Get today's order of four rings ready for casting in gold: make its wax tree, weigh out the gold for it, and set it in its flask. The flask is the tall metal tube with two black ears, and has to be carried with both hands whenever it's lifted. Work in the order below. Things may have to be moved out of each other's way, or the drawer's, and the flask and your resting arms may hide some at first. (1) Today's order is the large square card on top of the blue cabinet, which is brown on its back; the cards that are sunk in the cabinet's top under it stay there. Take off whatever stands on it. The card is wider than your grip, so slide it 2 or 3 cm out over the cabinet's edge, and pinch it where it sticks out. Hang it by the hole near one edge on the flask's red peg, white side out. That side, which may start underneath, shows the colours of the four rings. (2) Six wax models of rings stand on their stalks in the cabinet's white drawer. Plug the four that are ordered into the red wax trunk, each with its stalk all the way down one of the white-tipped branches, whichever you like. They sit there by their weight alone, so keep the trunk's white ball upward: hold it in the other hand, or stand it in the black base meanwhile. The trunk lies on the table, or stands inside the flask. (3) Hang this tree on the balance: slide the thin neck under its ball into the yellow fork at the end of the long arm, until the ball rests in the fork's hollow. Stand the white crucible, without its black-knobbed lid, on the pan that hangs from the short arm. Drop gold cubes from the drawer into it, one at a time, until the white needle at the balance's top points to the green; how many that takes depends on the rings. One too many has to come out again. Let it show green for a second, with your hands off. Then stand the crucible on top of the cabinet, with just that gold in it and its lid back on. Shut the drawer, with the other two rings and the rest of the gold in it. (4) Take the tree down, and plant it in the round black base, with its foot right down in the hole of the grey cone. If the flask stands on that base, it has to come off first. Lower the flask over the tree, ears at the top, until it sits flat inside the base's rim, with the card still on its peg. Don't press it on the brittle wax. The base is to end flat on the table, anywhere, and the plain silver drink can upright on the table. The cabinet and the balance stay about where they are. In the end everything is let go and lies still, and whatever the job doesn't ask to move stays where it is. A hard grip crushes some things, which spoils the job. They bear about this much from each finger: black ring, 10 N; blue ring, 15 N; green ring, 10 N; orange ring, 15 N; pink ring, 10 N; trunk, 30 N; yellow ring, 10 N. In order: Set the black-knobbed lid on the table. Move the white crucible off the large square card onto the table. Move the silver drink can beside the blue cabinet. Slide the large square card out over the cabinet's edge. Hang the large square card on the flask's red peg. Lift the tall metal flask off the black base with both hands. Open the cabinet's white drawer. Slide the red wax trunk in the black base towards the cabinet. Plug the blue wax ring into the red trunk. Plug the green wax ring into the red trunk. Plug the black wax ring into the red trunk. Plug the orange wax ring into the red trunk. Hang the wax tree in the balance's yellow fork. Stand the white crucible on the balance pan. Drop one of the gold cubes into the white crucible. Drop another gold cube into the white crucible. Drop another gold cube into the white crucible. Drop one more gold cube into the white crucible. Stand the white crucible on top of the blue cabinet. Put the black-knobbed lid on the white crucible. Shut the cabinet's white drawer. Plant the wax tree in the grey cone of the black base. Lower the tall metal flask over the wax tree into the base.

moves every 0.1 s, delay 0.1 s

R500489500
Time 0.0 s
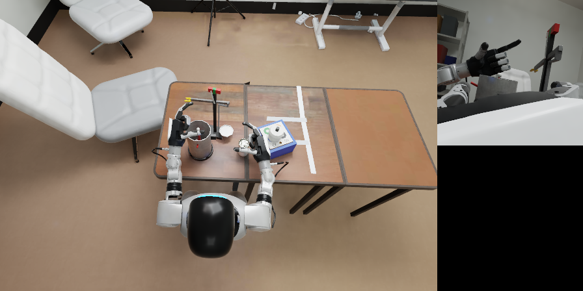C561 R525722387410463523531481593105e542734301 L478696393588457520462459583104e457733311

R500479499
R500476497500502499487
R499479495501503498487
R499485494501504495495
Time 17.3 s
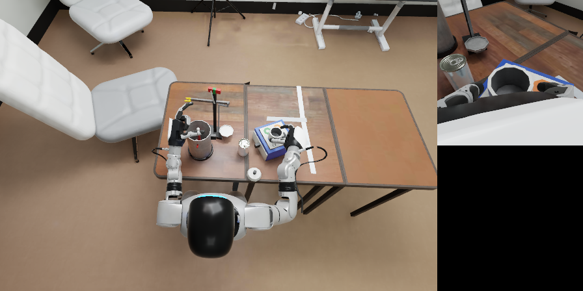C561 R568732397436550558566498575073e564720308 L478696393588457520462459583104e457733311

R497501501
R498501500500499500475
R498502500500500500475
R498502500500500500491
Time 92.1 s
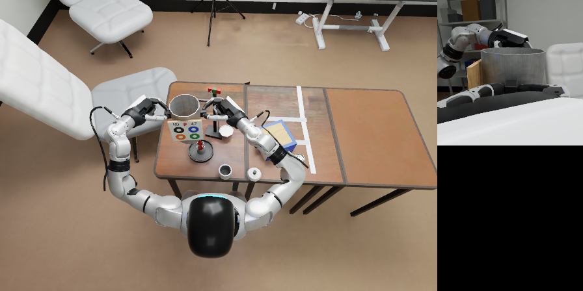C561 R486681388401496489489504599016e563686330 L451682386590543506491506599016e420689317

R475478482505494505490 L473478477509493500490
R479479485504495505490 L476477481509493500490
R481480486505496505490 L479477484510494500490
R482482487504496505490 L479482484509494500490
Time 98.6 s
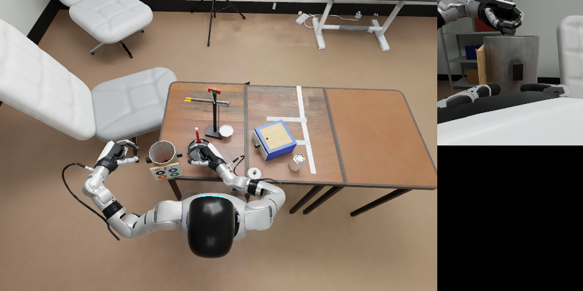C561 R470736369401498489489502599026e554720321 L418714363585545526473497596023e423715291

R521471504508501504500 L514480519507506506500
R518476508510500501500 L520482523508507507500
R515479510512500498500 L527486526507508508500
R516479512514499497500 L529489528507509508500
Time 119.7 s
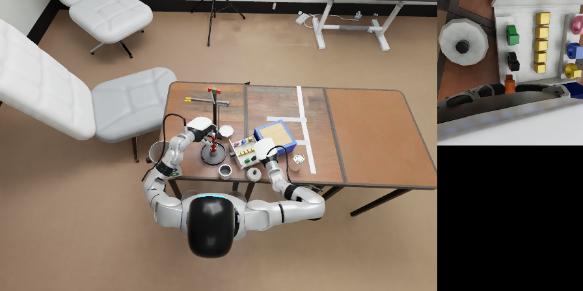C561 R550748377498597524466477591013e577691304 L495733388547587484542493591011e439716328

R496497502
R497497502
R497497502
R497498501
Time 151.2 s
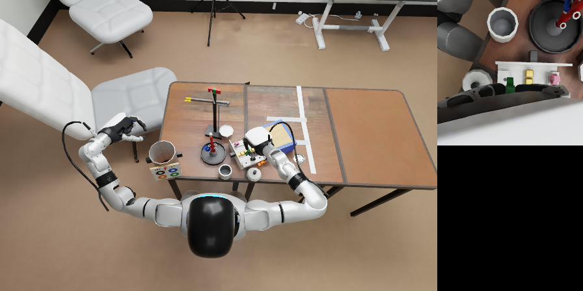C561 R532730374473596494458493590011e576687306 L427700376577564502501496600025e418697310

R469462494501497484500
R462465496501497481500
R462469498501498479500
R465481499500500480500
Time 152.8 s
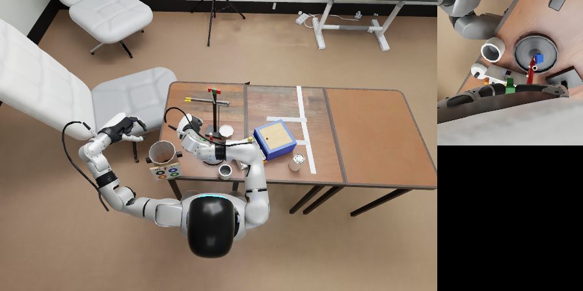C561 R482711375543590497447527581011e523669339 L427700376577564502501496600025e418697310

R494527523504502495500
R501527524504502498500
R504524522505502499500
R506516519505501499500
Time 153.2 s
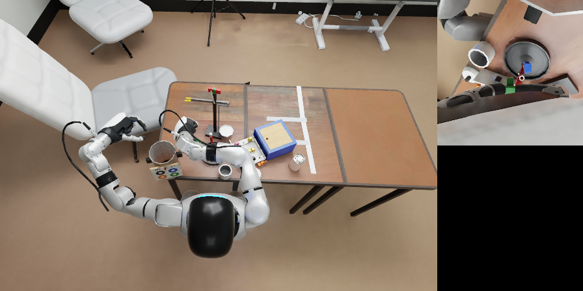C561 R477722380547588497449530580011e516676339 L427700376577564502501496600025e418697310

R506512515505501498500
R507511514504501498500
R506508512504501498500
R507506510504500498500
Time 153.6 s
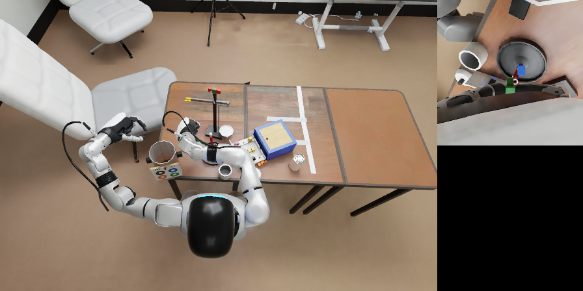C561 R478728382546589497449529581011e516680340 L427700376577564502501496600025e418697310

R508505509504500498500
R508506508504500498500
R508506508504500498500
R508506508504500498500
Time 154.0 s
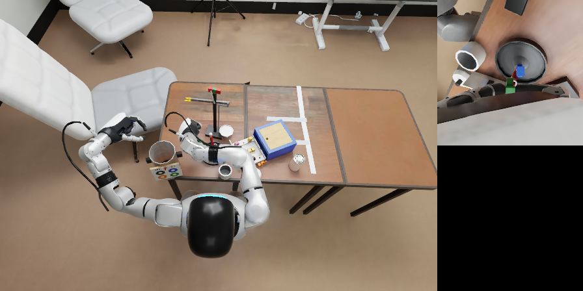C561 R480730383546589497449529581011e517681340 L427700376577564502501496600025e418697310

R508506508504500498500
R507504508504500498500
R505501507504500498500
R504499507504500498500
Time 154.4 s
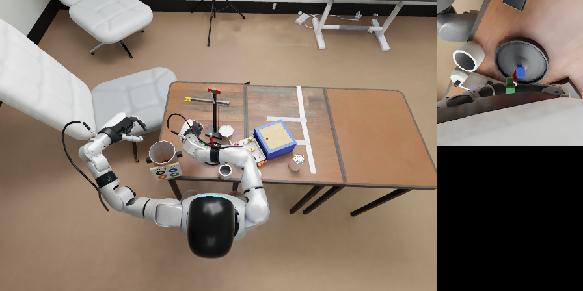C561 R481732383546589497449529581011e519682341 L427700376577564502501496600025e418697310

R504499507504500498500
R503499507504500498500
R503499507504500498500
R503499505503501499500
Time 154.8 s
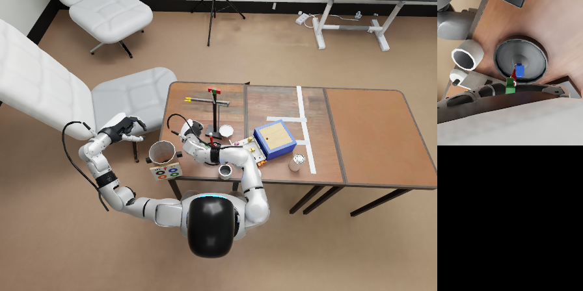C561 R482732384547588498449529581011e519682341 L427700376577564502501496600025e418697310

R502500503
hold
hold
hold
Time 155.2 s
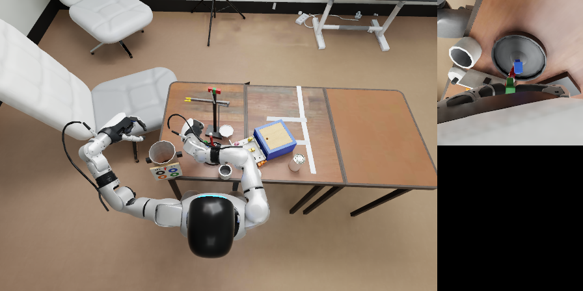C561 R482732385547588500450527582011e519682341 L427700376577564502501496600025e418697310

hold
R501501501
R501502502
R501501502
hold
R501501500
R502502500
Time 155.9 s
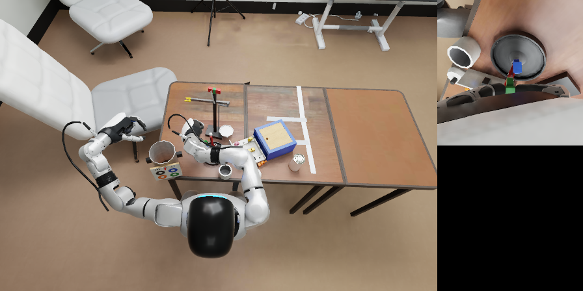C561 R483733385547588500450527582011e519683341 L427700376577564502501496600025e418697310

R503503501
R503503501
R503503501
R503504501
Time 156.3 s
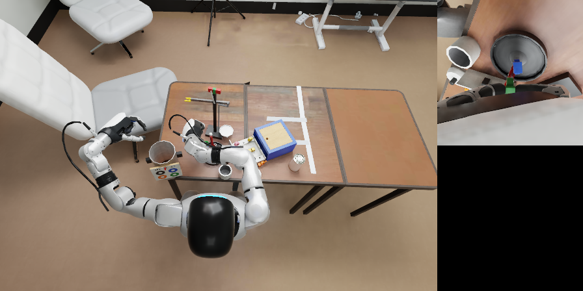C561 R484734386548588500450527582011e519683341 L427700376577564502501496600025e418697310

R503504500
R503504500
R502502501
hold
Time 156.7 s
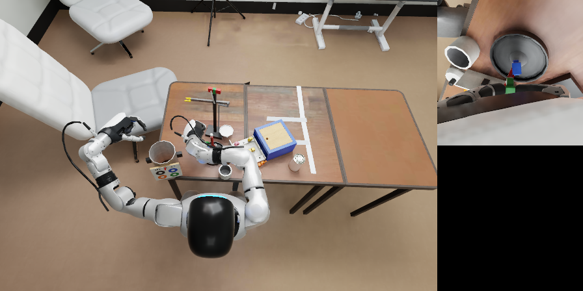C561 R484735386548588500450527582011e520684341 L427700376577564502501496600025e418697310

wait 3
R501501500
R501502499
R502502500
R502502499
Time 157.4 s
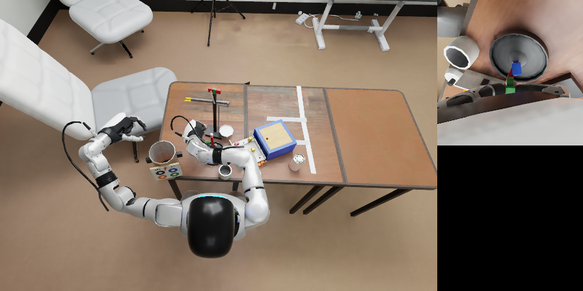C561 R485736386547588500450527582011e521684341 L427700376577564502501496600025e418697310

R502502499
R500502499
R500502499
R500502498
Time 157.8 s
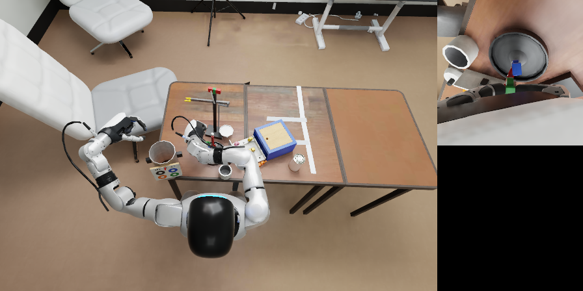C561 R485736386547588501450527582011e521685342 L427700376577564502501496600025e418697310

R500502498
R500502498
hold
hold
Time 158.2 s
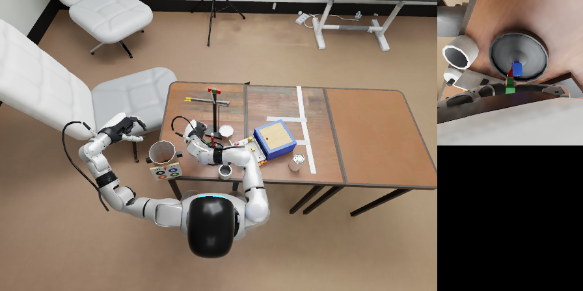C561 R485736386547588500450527582011e521685342 L427700376577564502501496600025e418697310

hold
R500500500500500500519
R500500500500500500519
R497497500500500500509
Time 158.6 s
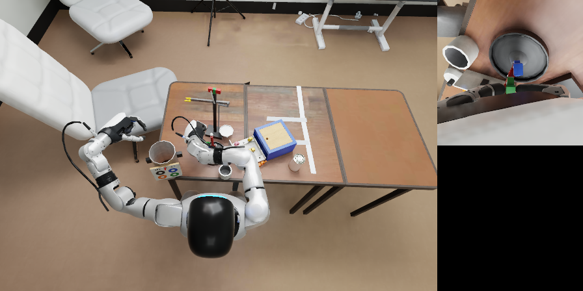C561 R485736386547588500450527582016e521685342 L427700376577564502501496600025e418697310

R494494501
R492490501
R491487502
R491485500
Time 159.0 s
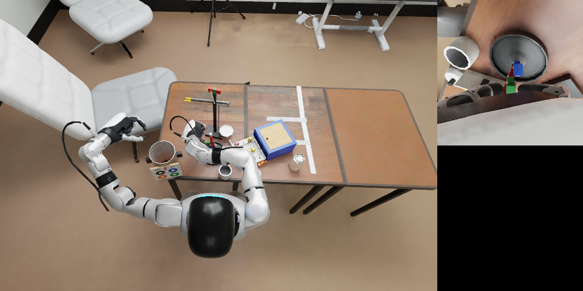C561 R484735386548588500450527582019e520684341 L427700376577564502501496600025e418697310

R491485498
R492480495
R492477492
R493472489
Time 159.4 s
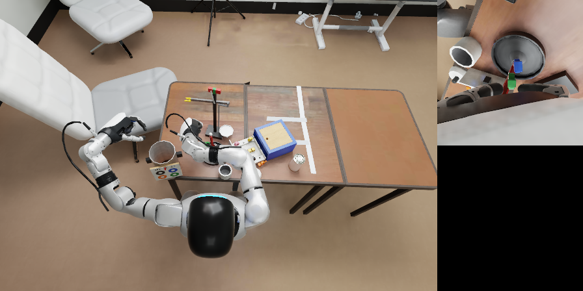C561 R481731385548588500450527582019e517682340 L427700376577564502501496600025e418697310

R494470487
R500468485
R505468485500501503500
R513470485501503505500
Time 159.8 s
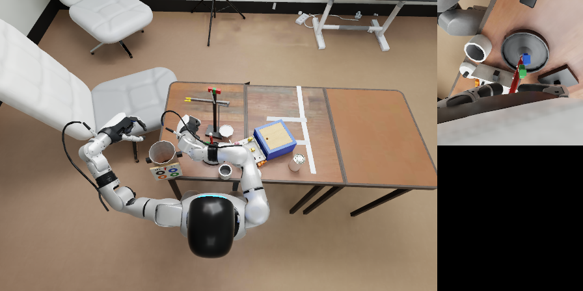C561 R480719381548588501450527582019e518675339 L427700376577564502501496600026e418697310

R517471486502504507500
R523475488503506508500
R524479490503505508500
R530485493504506509500
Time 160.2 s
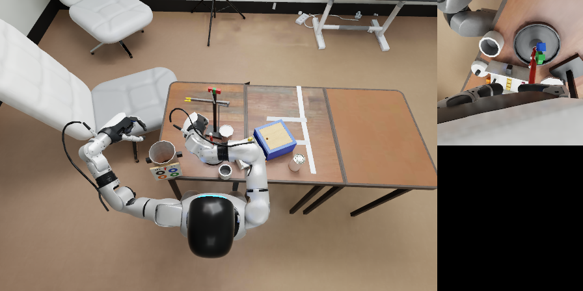C561 R488711376542591499454523586019e527669339 L427700376577564502501496600026e418697310

R533489495505506510500
R535497497505507511500e539493493
R536503499505507511500e538496491
R527506499502506508500
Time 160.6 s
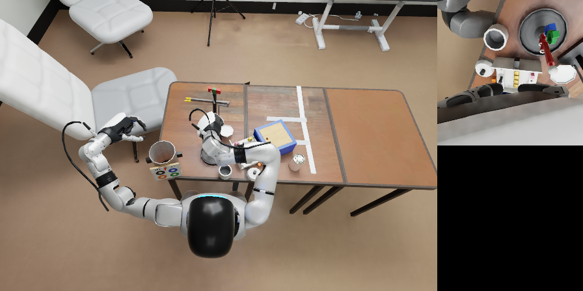C561 R499708375533594500459514590019e538667338 L427700376577564502501496600026e418697310

R524512498502504508500
R526514501504506509500
R530514503505507510500
R524516502506505510500
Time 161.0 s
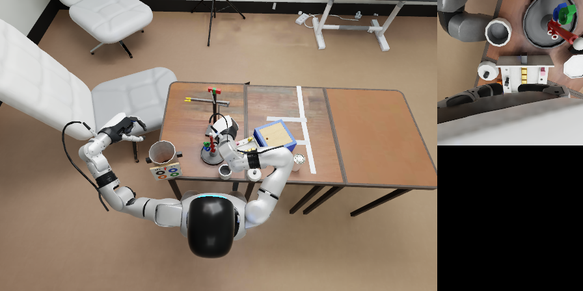C561 R512714373523597499468509594019e550670335 L427700376577564502501496600026e418697310

R525519503506506510500
R525521503506505510500
R525522504506506509500
R523523505506505509500
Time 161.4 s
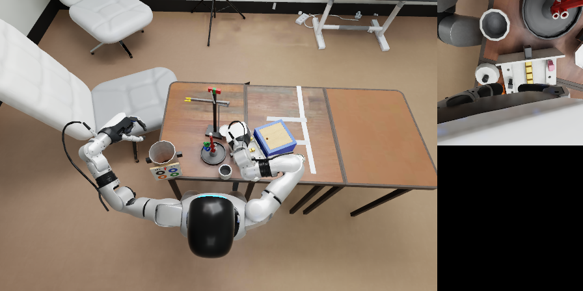C561 R522722373513599500475503597019e559676332 L427700376577564502501496600026e418697310

R518520505507504508500e521531483
R518521506507503507500
R517519509507502506500
R508507511507500504500
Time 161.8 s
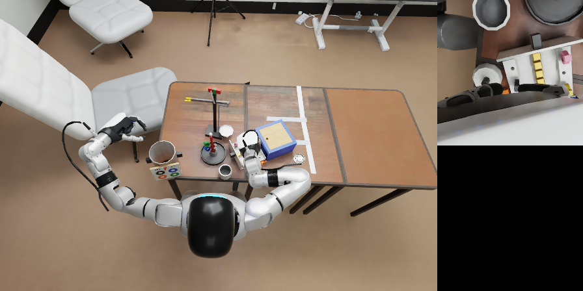C561 R532735372504600502484499599019e568688324 L427700376577564502501496600026e418697310

R508507510505500503500
R508510509504499503500
R510514507503500503500
R507509509504500503500
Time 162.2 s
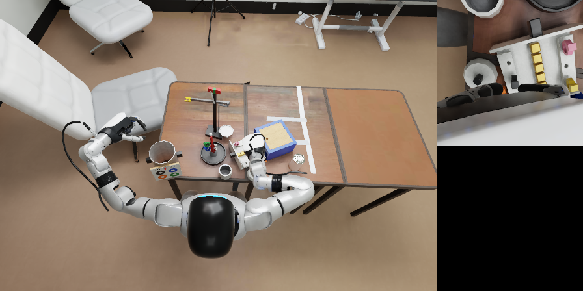C561 R537741374501600504486496599019e571693318 L427700376577564502501496600026e418697310

R504505509504499502500
R505504508504499501500
R503502506503499501500e502507493
R501500505
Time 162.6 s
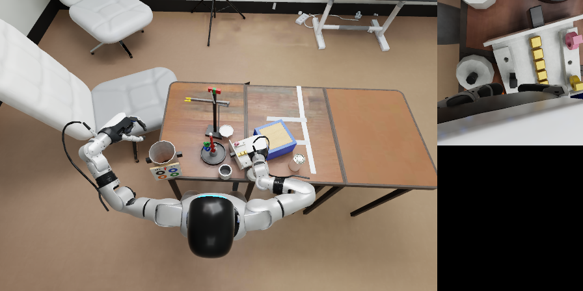C561 R540746375499600506487494599019e572696315 L427700376577564502501496600026e418697310

R499499505503499501500
R497497506504499501500
R497501505503499501500
R497501505503499501500
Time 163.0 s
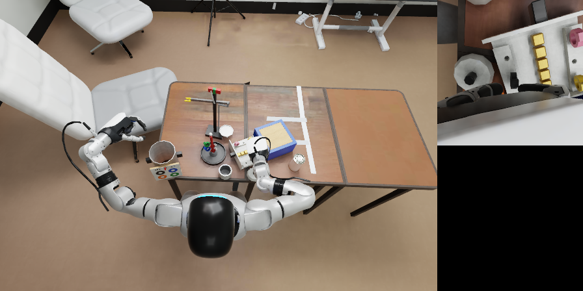C561 R541748375499600506487494599019e573698314 L427700376577564502501496600026e418697310

R498499504
R497497503
R496495503
R497495503
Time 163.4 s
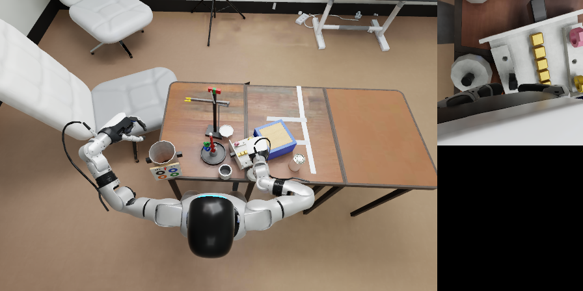C561 R541749376499600506487494599019e572699314 L427700376577564502501496600026e418697310

R496495503
R496495503
R497495502
R498495502
R499497501
hold
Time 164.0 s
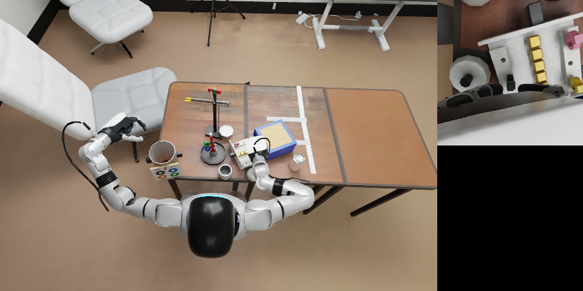C561 R540748376498600508486492599019e572699314 L427700376577564502501496600026e418697310

hold
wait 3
R500503500499499499500
R500505500
R501508500
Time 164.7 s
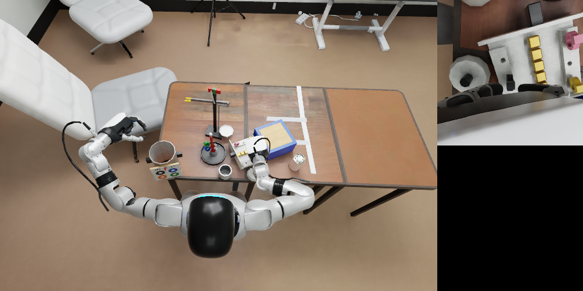C561 R540748376498600508486492599019e572699314 L427700376577564502501496600026e418697310

R500509500
R500508499
R500509499
R500509500
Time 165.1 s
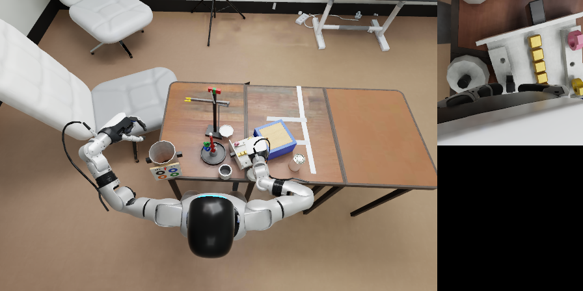C561 R540750376499600508485492599019e572700314 L427700376577564502501496600026e418697310

R500508500
R500505499
R500504499
R500503499
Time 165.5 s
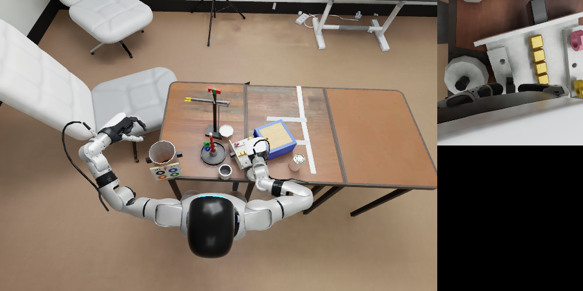C561 R540752377499600508485492599019e572701314 L427700376577564502501496600026e418697310

R500502499
R500502499
R500502499
R500502499
R500502499
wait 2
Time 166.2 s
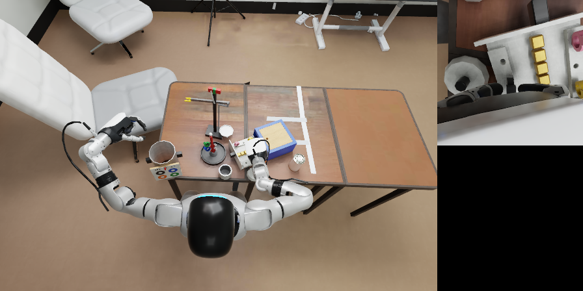C561 R540753376499600507485492599020e572701314 L427700376577564502501496600026e418697310

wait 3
R499500500
hold
R499500500500500500486
R500499501500500499486
R500499501500500499493
hold
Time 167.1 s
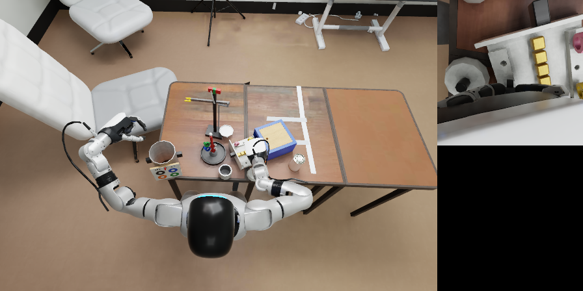C561 R540753376499600507485493599012e572701314 L427700376577564502501496600026e418697310

hold
hold
hold
hold
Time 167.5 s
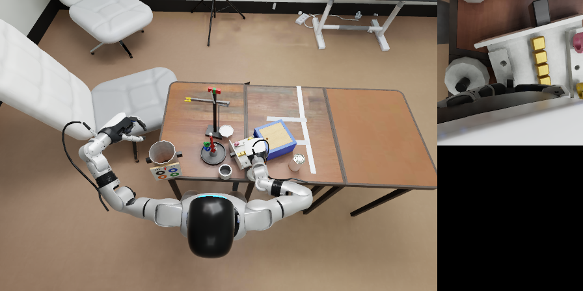C561 R540753376499600507485493599011e572701314 L427700376577564502501496600026e418697310

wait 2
R500496501
R500494501
R500492501
R500491501
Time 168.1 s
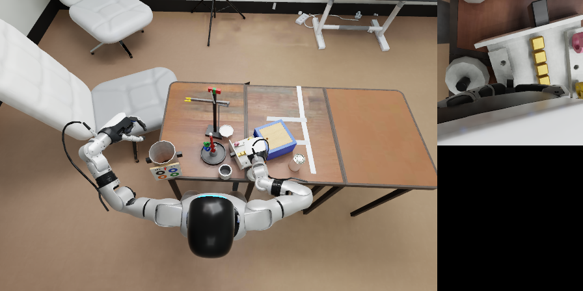C561 R540752376500600506485494599011e572700315 L427700376577564502501496600026e418697310

R499488501
R499485501
R499490500
R498496499
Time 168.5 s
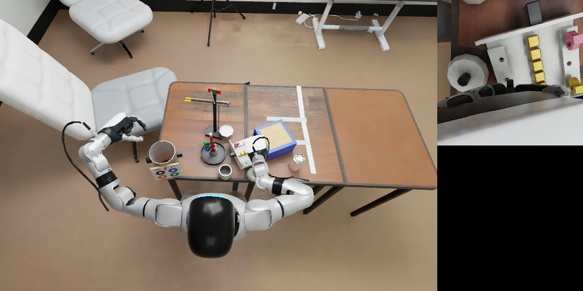C561 R540748377500600507485493599011e572699315 L427700376577564502501496600026e418697310

R499499499
hold
hold
R498500499
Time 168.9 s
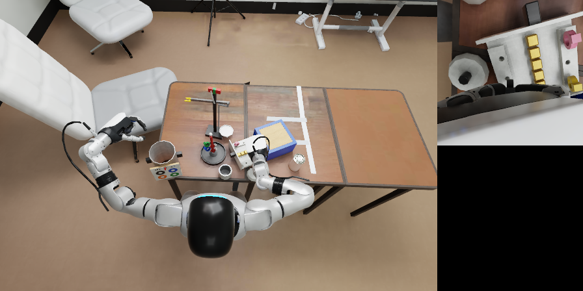C561 R540747377500600507485493599011e572698315 L427700376577564502501496600026e418697310

hold
hold
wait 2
R500493501
R500487501
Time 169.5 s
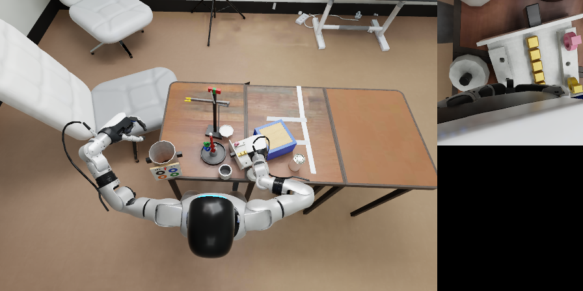C561 R540747377500600507485493599011e572698315 L427700376577564502501496600026e418697310

R498483501
R498483501
R495483502500498503500
R492482503500496505500
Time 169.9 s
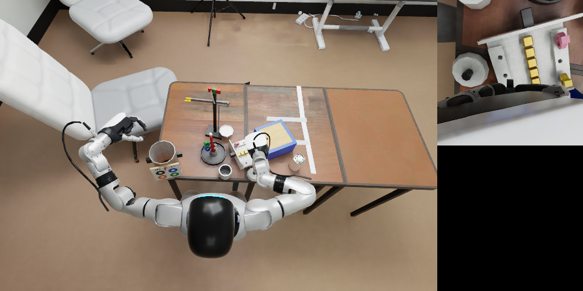C561 R539741378499600507485493599011e573695315 L427700376577564502501496600026e418697310

R486481504500494508500
R484478506501493510500
R481477506501492512500
R480476507501492513500
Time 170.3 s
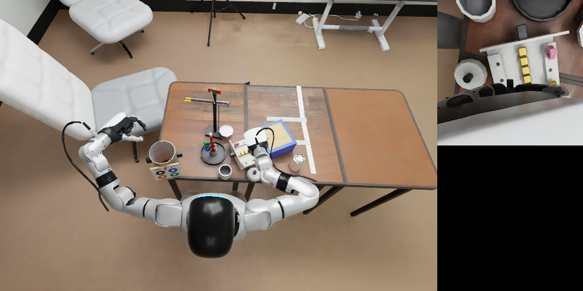C561 R536736378492599506480492598011e574692314 L427700376577564502501496600026e418697310

R478481508500491514500
R477485508498491515500
R473489509497491517500
R471493509495490519500
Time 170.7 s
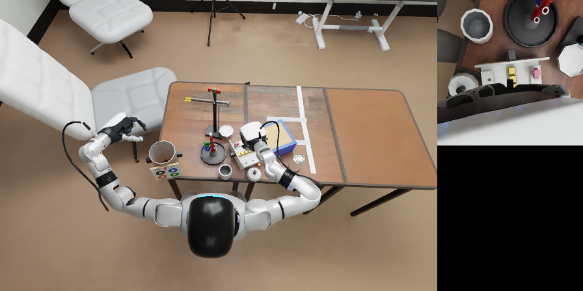C561 R528729381474596504470488595011e574691313 L427700376577564502501496600026e418697310

R472497510496491519500
R476499509496492518500
R479501507497494515500
R482501506497495513500
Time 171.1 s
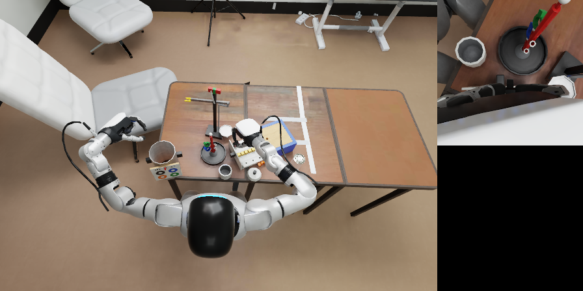C561 R519729384455589495463486592011e572694316 L427700376577564502501496600026e418697310

R484503506498496511500
R485505506498497510500e493516507
R485509506498498509500
R486510508499498508500
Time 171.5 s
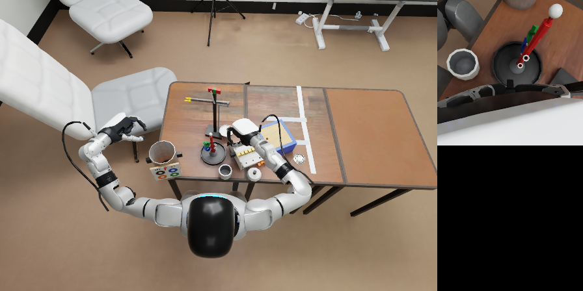C561 R513731386445583490460484590011e570699319 L427700376577564502501496600026e418697310

R488512508500498506500
R488513508500499506500
R491511503499499504500
R493509502499501504500
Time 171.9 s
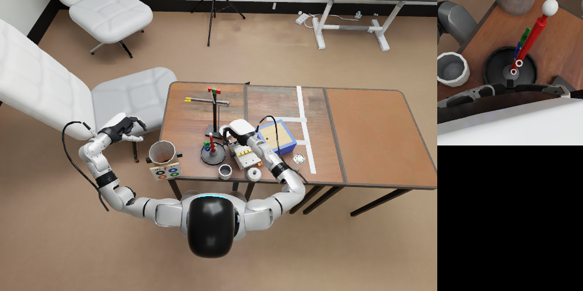C561 R509736388440579489459482589011e567703321 L427700376577564502501496600026e418697310

R491507501499500504500
R489506500499500504500
R492505501
R492504499
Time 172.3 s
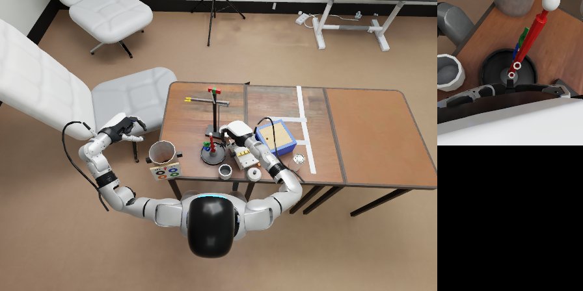C561 R506739389438578488459481589011e565706322 L427700376577564502501496600026e418697310

R491504499
R493503499
R491502498
R491502498
